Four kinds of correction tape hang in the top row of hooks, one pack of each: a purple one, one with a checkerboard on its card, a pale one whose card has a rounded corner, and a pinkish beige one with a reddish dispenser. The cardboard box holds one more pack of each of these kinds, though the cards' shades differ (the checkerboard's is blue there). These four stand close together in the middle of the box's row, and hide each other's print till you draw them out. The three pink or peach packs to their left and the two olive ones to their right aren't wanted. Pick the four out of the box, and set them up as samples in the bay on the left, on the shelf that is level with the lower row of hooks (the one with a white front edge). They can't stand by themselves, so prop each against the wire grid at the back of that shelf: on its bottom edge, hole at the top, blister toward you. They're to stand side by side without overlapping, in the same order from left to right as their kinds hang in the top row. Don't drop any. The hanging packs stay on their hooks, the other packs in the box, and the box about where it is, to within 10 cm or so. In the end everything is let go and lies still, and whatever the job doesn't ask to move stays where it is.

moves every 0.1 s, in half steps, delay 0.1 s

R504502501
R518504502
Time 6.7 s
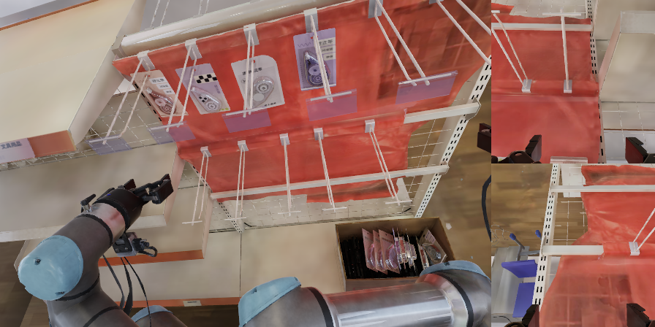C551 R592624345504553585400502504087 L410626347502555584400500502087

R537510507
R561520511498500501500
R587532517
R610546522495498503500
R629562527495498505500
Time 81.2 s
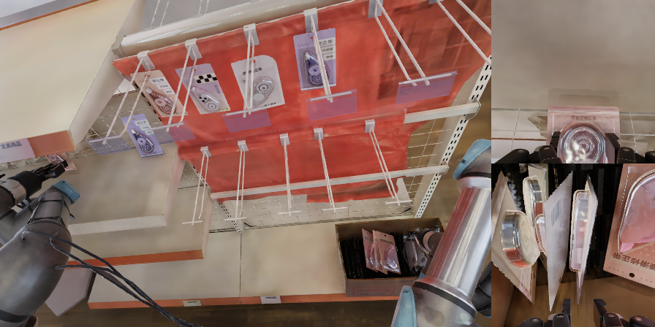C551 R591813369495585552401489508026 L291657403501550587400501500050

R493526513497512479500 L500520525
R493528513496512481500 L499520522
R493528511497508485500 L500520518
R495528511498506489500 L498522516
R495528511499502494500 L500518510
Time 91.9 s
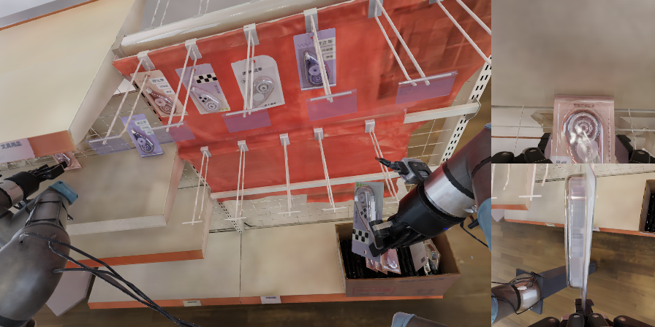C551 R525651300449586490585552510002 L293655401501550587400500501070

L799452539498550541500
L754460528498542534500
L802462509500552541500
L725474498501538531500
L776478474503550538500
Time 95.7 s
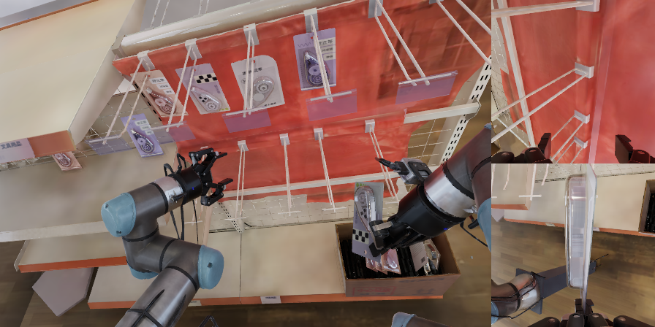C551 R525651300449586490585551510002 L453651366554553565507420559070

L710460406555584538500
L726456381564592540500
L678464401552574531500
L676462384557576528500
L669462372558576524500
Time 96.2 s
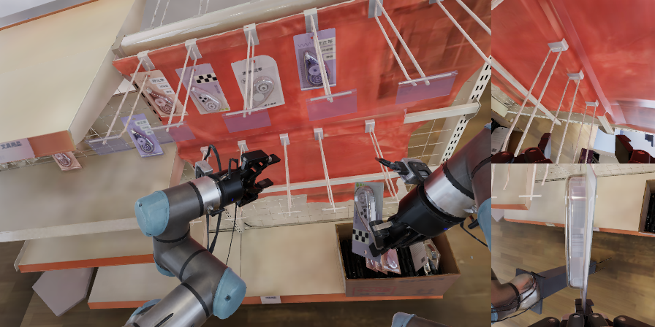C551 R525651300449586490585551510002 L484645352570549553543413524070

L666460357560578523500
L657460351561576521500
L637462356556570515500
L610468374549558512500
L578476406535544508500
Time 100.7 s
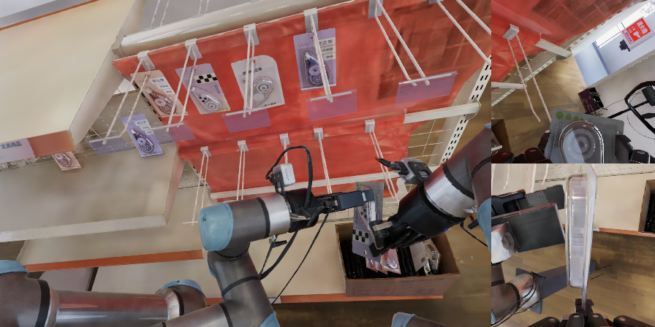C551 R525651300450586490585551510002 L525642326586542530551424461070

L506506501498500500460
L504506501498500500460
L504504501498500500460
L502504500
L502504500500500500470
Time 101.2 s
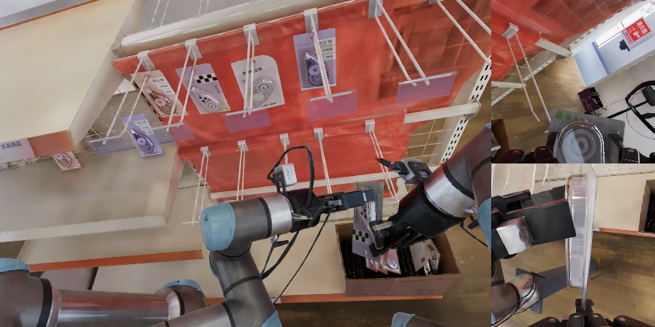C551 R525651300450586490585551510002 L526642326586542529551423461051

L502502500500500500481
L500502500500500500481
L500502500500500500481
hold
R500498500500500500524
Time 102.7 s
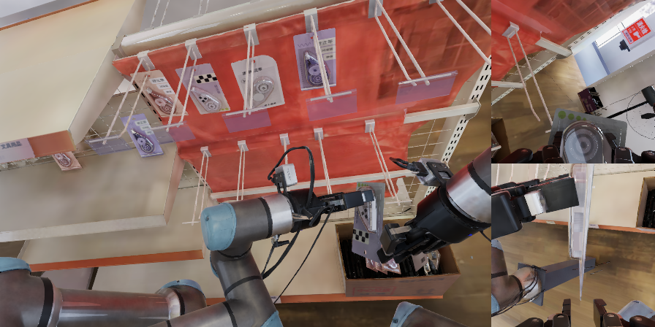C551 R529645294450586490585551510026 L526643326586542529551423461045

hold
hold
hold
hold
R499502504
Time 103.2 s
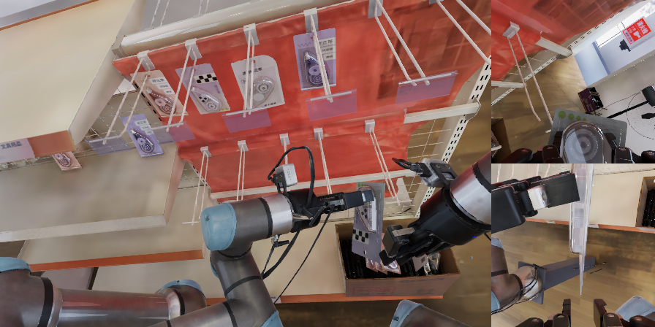C551 R530644293450586490585551510026 L526643326586542529551423461045

R499502504
hold
hold
hold
hold
hold
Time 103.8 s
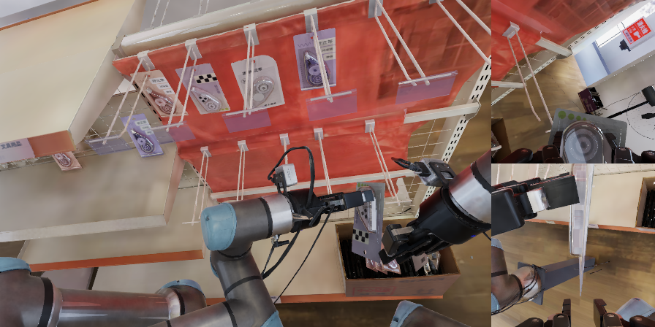C551 R529644294450586490585551510026 L526643326586542529551423461045

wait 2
L495498505
L481500520492492498490
L458504546483482494490
L427508575471468491490
L393512602460456486490
L360516623449442480490
L323520637441432473490
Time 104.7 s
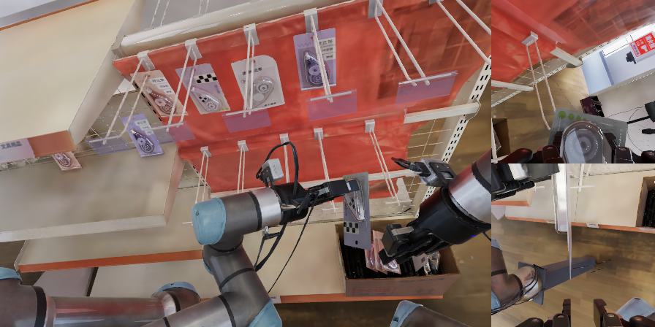C551 R529644294449586490585551510026 L517643336583542536551417478045

L291522643432420465490
L329518611447436473490
L307520608444430466490
L285520601440424459490
L247522596434414449490
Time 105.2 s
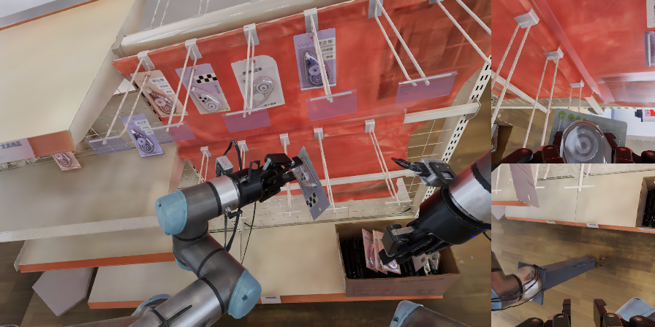C551 R529644294450586490585551510026 L492645353575542551539410518045

L294520572446430458490
L274520559446424452490
L261520544447420446490
L235520531443412437490
L288516519457430449490
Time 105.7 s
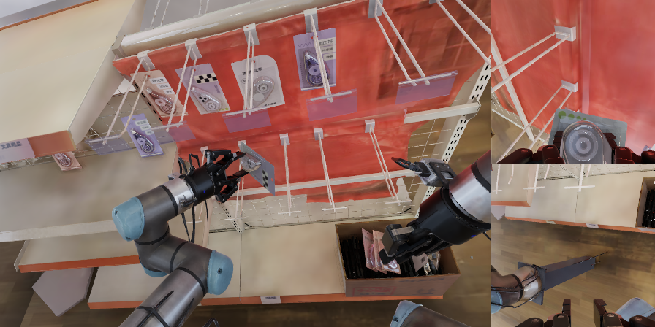C551 R529644294450586490585551510026 L457647364562543566502415553045

L281516503458428443490
L285516488461428441490
L276514473462424435490
L279514459464424434490
L296512451470428437490
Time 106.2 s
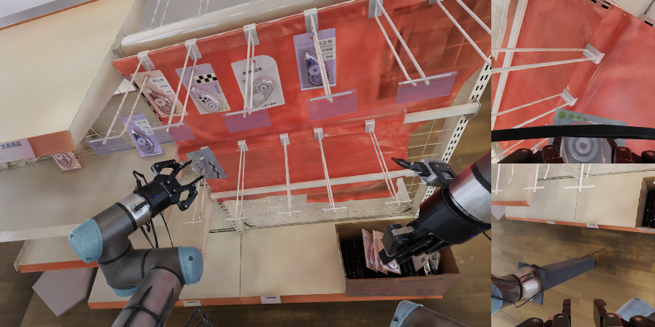C551 R529644294450586490585551510026 L423648365546542578455435561045

L325510450475436443490
L359510454481448452490
L398508463488462466490
L434508474491476477490
L463508485495486486490
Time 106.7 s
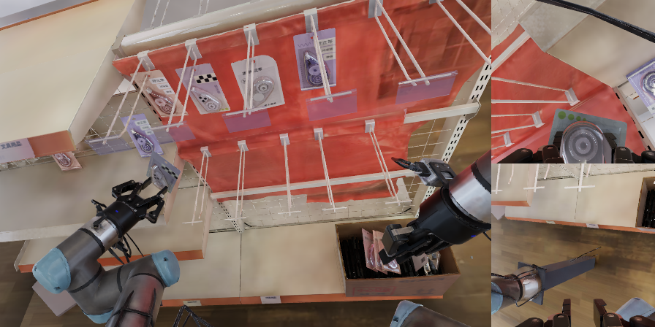C551 R529644294450586490585551510026 L398649358532541586422460548045

L481508493498492493490
L490508498
L494506499
L496506499
L498506500
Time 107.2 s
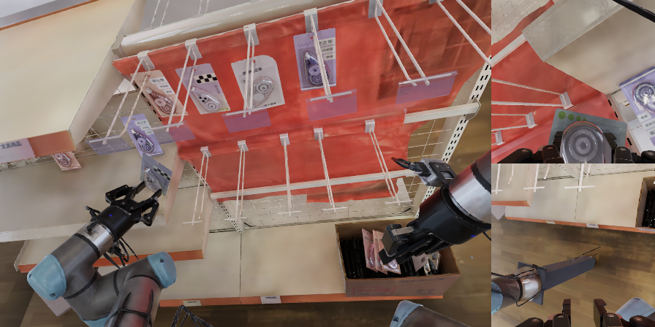C551 R529644294450586490585551510026 L395649357530540586419462546045

L498504500
hold
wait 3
L491496510499498498490
L467490535496492491490
L427482571490482481490
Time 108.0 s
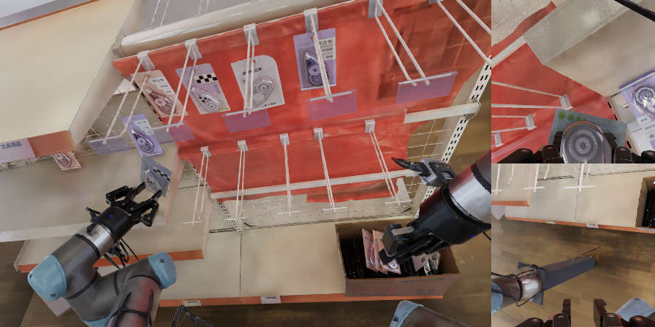C551 R529644294450586490585551510026 L395650357530541586419463545045

L376478612486470472490
L323480647483458461490
L272492671479448452490
L311498638483456461490
L281516641484452457490
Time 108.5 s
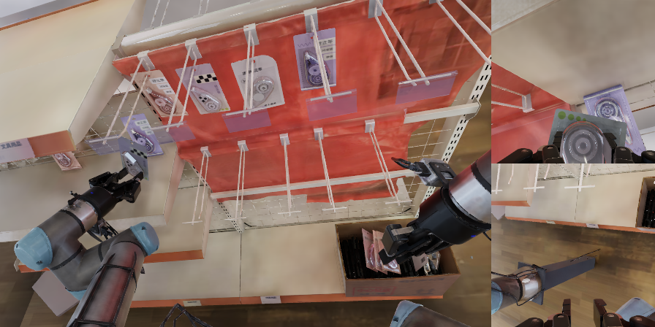C551 R529644294450586490585551510026 L375647374522543587408480533045

L260534634484450455490
L305532603488460464490
L285546599489458460490
L286558585490458463490
L293562574492460463490
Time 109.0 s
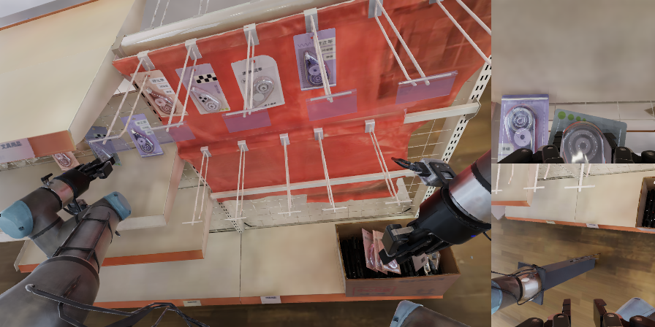C551 R529644294450586490585551510026 L344651392511547588401502511045

L328556555493468470490
L381540535496478481490
L429524520497486487490
L463512510499492494490
L482506506
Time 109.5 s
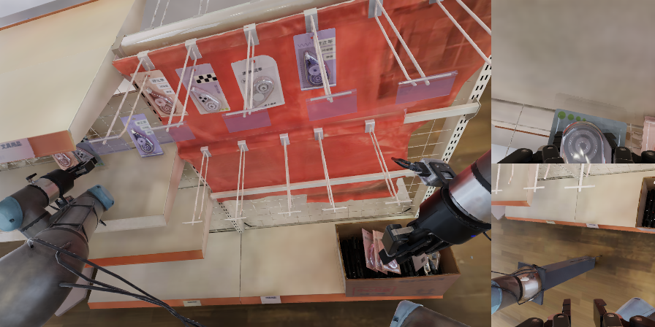C551 R529644294450586490585551510026 L321659400504549587401516496045

L491502504
L495500503
hold
hold
hold
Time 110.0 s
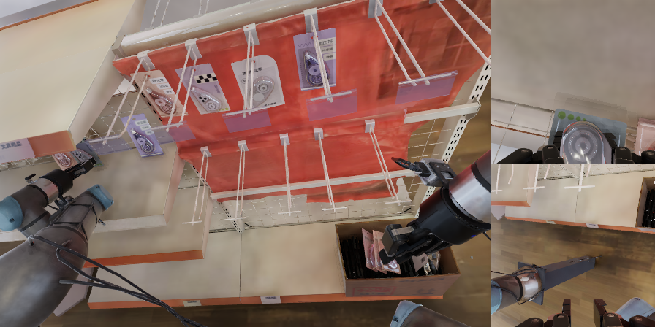C551 R529644294450586490585551510026 L319659401503549587402517494045

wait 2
R503504503502498499500
R513514515505494497500
R528528536511486496500
R548546557518478494500
R567566580525470492500
R587586599531462489500
R605606612536454486500
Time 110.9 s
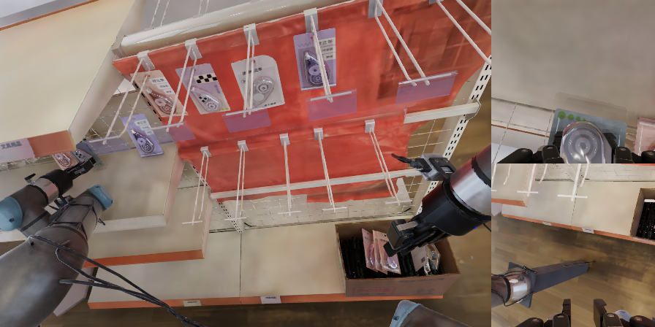C551 R534649300452588492585548521026 L319659401503549587402517494045

R617624621541446483500
R629638623544440480500
R636650621545434476500
R639658614546432472500
R640662603544428469500
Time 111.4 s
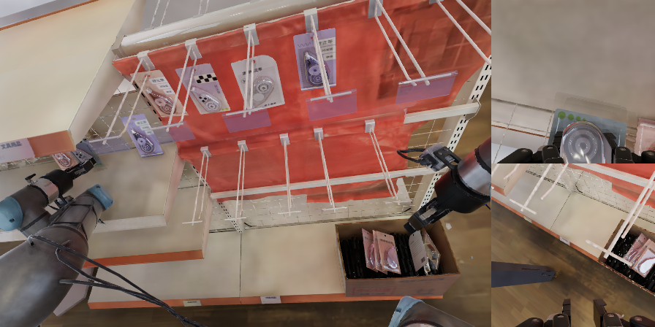C551 R552668318462592499578533553026 L319659401503549587402517494045

R637664590542428469500
R632662577539428466500
R623656562535428465500
R614646548531430466500
R603634535527434465500
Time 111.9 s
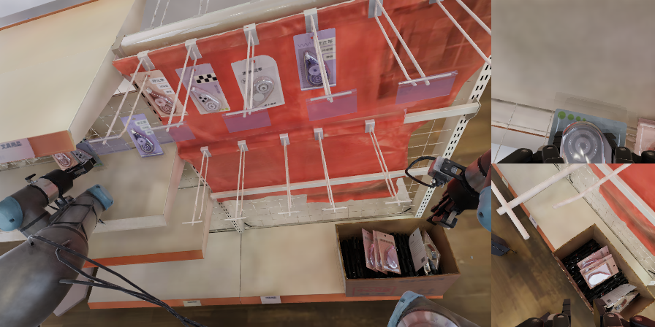C551 R574694333478597509553504585026 L319659401503549587402517494045

R589618523522440468500
R577602514518446469500
R562584509514454475500
R549566503511464478500
R535548500508474485500
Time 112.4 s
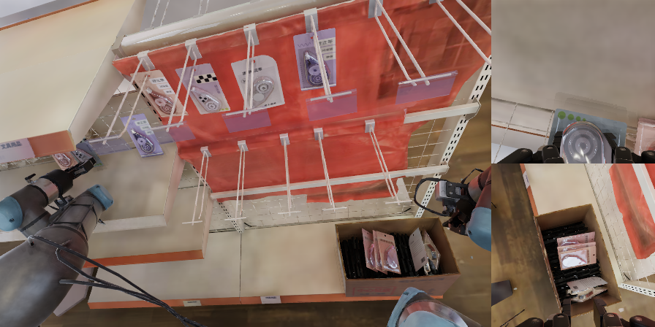C551 R585709336488598514528490595026 L319659401503549587402517494045

R523530499504484491500
R513518499501490494500
R506508499
R504504499
hold
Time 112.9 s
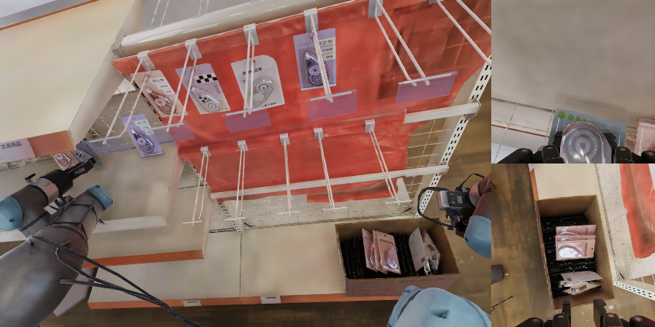C551 R589714336492598516519486597026 L319659401503549587402517494045

hold
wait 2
R501502502
R507506512502496499500
R516512527505490497500
R527520541507482496500
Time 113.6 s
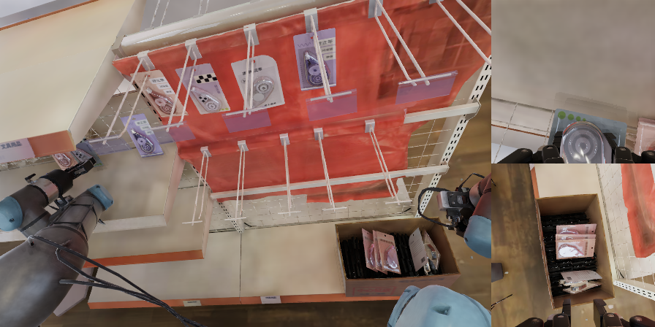C551 R589715336493599516517486598026 L319659401503549587402517494045

R539528561510474492500
R551540578513464489500
R560554593513458487500
R566570604516450483500
R569588613517444481500
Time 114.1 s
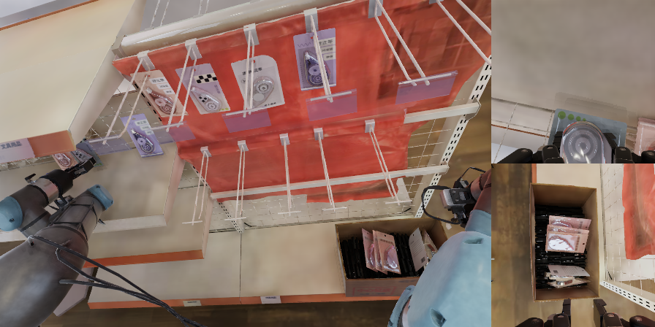C551 R595719345495598519502481598026 L319659401503549587402517494045

R572606618517438479500
R570624620518434476500
R567640617519432474500
R560658611519428472500
R550672600520426470500
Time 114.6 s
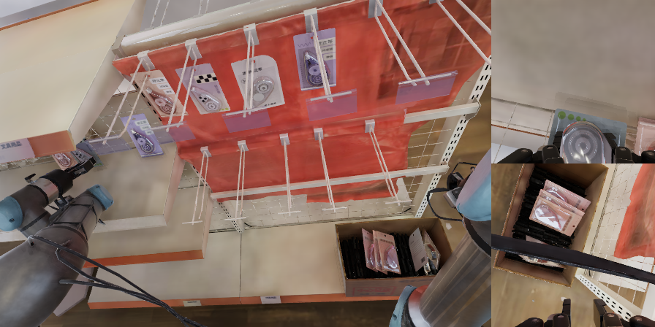C551 R606736362498596527469474591026 L319659401503549587402517494045

R539686587520426468500
R526694572519424465500
R511700556519426463500
R497702538517426463500
R485698521517428463500
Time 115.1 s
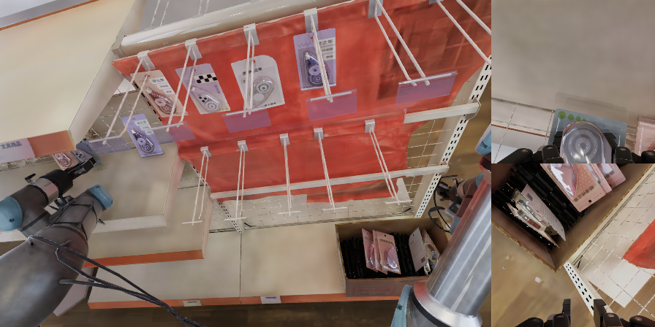C551 R612763375502593536432474569026 L319659401503549587402517494045

R472692504517432463500
R462680487515436464500
R455668475515440464500
R449652463512444466500
R446634458511450470500
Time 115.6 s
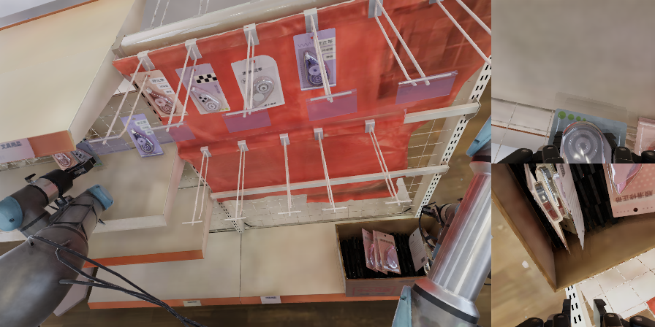C551 R607794375505589546408487536026 L319659401503549587402517494045

R447614456508456473500
R453592458508464477500
R459572464507472481500
R470550472505480487500
R479532483504486491500
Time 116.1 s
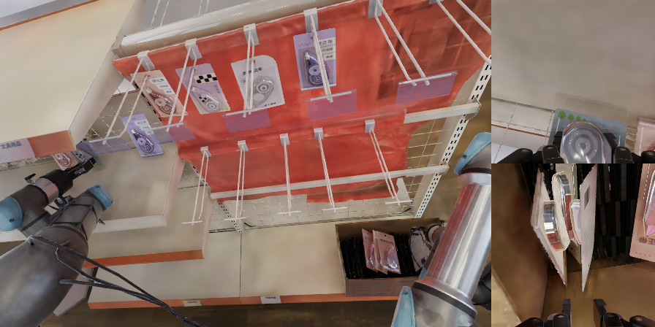C551 R601809369507586551401498517026 L319659401503549587402517494045

R488518491501492494500
R493510496
R496504499
hold
hold
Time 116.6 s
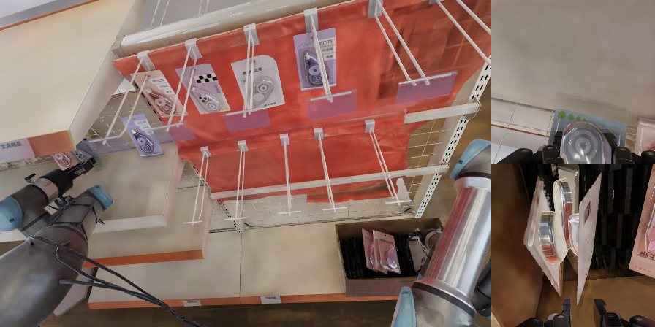C551 R599811367507585551401500514026 L319659401503549587402517494045

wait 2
R501508504 L501504506
R502514507500502498500 L501508513
R502520507499504496500 L502510519
R502526509499504494500 L501516523
R504526509499504494500 L500518527
R504528509499504494500 L500520527
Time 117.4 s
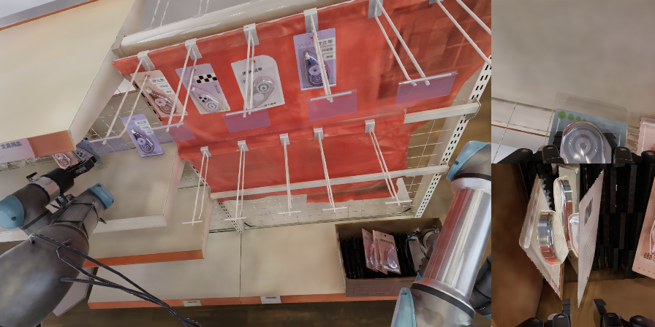C551 R599813368509585551401502514026 L319660402503548587402517494045

R504528509499504494500 L500520525
R502528511499504494500 L499520522
R500528510 L500520518
R497526512 L500520516
R495526511 L500516510
